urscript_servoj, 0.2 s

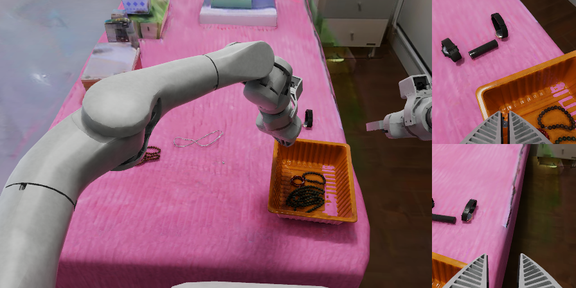R joints 26 -74 -75 -96 97 -45 -15, 712 -358 153, 70 12 -71, 18 -98 1, 36. L joints -47 1 104 -51 -130 50 32, 683 -118 118, 44 -23 -87, -48 -88 -2, 6. Camera -57 21 805, 72 5 -69, 5 -100 -2
servoj([0.4483, -1.2948, -1.3079, -1.6713, 1.6889, -0.7909, -0.2705]) # right
rq_move(179) # right
servoj([-0.8147, 0.0239, 1.8077, -0.8950, -2.2620, 0.8656, 0.5511]) # left
rq_move(242) # left

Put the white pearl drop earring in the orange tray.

rq_move(175) # right
servoj([-0.7812, -0.0309, 1.8007, -0.8660, -2.2715, 0.8067, 0.5849]) # left
rq_move(249) # left
